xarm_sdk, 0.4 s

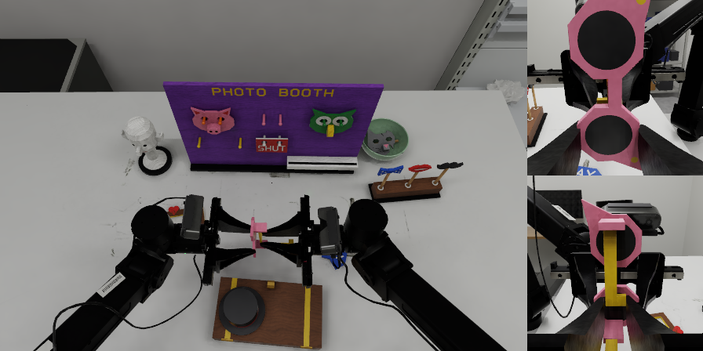R 239 7 254, 2 100 -1, 100 -2 0, 16. L 240 33 241, -3 -100 0, -100 3 0, 38. Camera 5 0 908, 49 1 -87, 1 -100 -1
right.set_servo_cartesian([239.0, 7.0, 254.0, -175.3, -89.4, 84.1])
right.set_gripper_position(153)
left.set_servo_cartesian([240.2, 32.6, 241.3, 9.3, -89.7, 78.8])
left.set_gripper_position(371)

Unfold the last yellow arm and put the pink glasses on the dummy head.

right.set_servo_cartesian([238.8, -26.5, 268.1, -187.0, -89.6, 95.7])
right.set_gripper_position(129)
left.set_servo_cartesian([238.0, 32.7, 240.1, -28.4, -89.8, 116.2])
left.set_gripper_position(0)
